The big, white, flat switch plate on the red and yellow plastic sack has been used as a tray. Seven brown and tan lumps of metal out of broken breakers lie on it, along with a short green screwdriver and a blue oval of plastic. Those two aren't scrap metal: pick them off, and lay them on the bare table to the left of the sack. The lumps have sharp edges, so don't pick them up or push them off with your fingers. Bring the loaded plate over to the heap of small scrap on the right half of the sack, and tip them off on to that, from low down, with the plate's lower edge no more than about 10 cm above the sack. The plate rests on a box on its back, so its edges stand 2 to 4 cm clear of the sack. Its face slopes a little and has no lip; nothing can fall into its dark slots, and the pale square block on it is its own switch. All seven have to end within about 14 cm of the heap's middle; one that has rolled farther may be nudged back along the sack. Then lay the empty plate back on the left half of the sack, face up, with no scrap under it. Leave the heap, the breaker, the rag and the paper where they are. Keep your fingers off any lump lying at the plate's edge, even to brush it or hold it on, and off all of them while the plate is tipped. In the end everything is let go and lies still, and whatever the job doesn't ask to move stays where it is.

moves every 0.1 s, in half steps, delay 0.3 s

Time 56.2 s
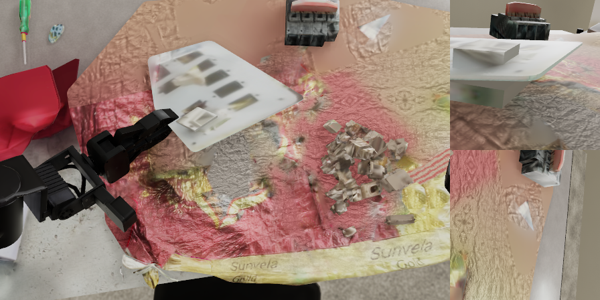C576 R595670292488559580599500515103e571659173 L473705316573532561488593466015e382630228

L487482494
L471474482
L460466474504508501500
L461456471505514503500
L465432481510534511510
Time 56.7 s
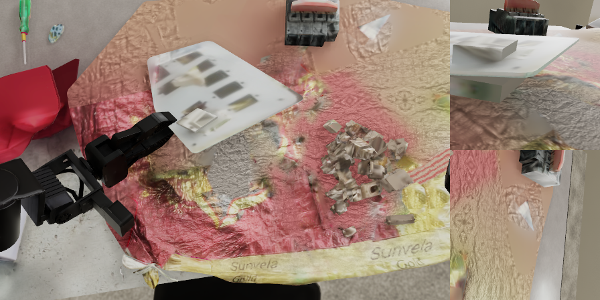C576 R595670292488559580599500515103e571659173 L470704312573532561488593465026e380626228

L473412482513550516510
L466400501517552518514
L470400502516552516510
L477422511516536512509
L486438518513522506505
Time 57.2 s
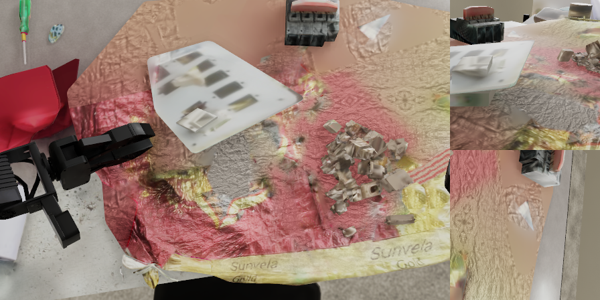C576 R595670292488559580599500515103e571659173 L463690302586538534469592477036e374612230

L497466508506512501500
L502480514506502499500
L507490505
L505492503
L503492504
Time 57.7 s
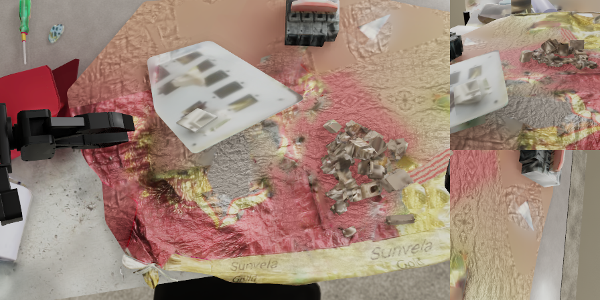C576 R595670292488559580599500515103e571659173 L459679302589542519459591490044e374608233

L503492504
L503494504
L502496502
L502496502
hold
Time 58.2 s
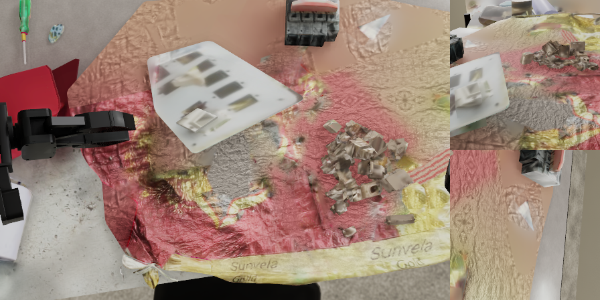C576 R595670292488559580599500515103e571659173 L459679303589541520460591491044e374607233

hold
hold
hold
hold
hold
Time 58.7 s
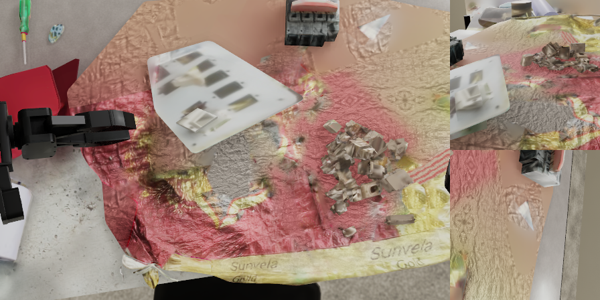C576 R595670292488559580599500515103e571659173 L460678303589541520460591491044e374607233

hold
hold
hold
hold
hold
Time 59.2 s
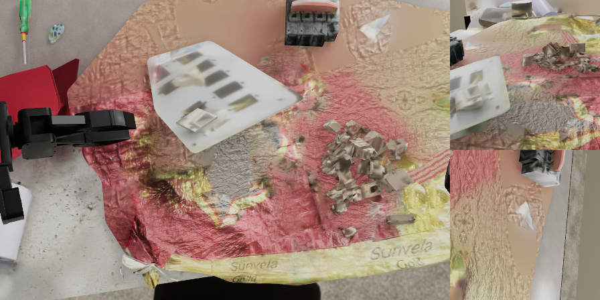C576 R595670292488559580599500515103e571659173 L460678303589541520460591491044e374607233

hold
hold
hold
hold
hold
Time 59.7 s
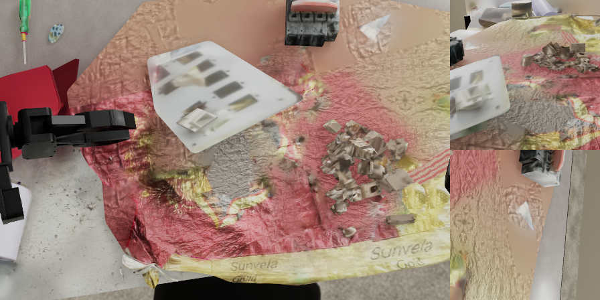C576 R595670292488559580599500515103e571659173 L460678303589541520460591491044e374607233

done
